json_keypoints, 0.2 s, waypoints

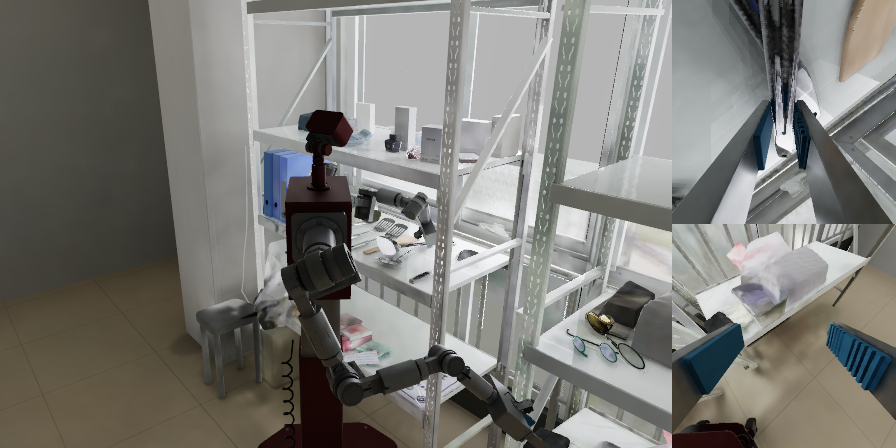R 516 -390 -106, 74 -3 -67, -2 -100 2, 74. L 436 556 25, 24 52 -82, -19 85 49, 17. Base. Head 50 46. Camera -20 -1387 825, 3 94 -34, 100 -3 0
{"right": {"points": [427.9, -386.2, -25.4, 517.6, -342.9, -107.1, 515.3, -436.8, -105.5]}, "left": {"points": [406.2, 494.1, 123.1, 432.1, 572.2, 33.8, 439.1, 540.5, 15.8]}, "base": [0.0, 0.0, 0.000], "head": [0.869, 0.798]}

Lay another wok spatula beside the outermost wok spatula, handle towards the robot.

{"right": {"points": [428.0, -386.4, -25.1, 517.7, -343.1, -106.9, 515.3, -437.1, -105.2]}, "left": {"points": [406.1, 493.4, 128.5, 433.7, 564.2, 35.0, 437.4, 547.1, 25.3]}, "head": [0.867, 0.798]}
